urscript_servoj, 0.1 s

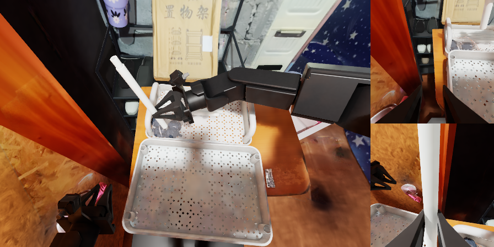R joints -59 22 89 -81 -53 40 -3, 469 98 237, -22 94 -25, 98 21 -4, 16. L joints -53 -9 -1 128 6 6 -9, 283 227 165, 91 0 -43, 0 -100 -1, 29. Torso joints 38. Base. Camera 216 24 613, 50 -1 -86, 0 -100 1
servoj([-1.0245, 0.3882, 1.5523, -1.4082, -0.9317, 0.6906, -0.0446]) # right
rq_move(215) # right
servoj([-0.9287, -0.1542, -0.0201, 2.2304, 0.1039, 0.1108, -0.1633]) # left
rq_move(181) # left
set_torso([0.038])
set_base([0.000, 0.000, 0.0000])

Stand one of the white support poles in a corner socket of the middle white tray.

servoj([-0.9883, 0.3522, 1.5335, -1.3971, -0.8708, 0.6906, -0.1492]) # right
rq_move(255) # right
rq_move(179) # left
set_base([0.000, 0.000, -0.0001])
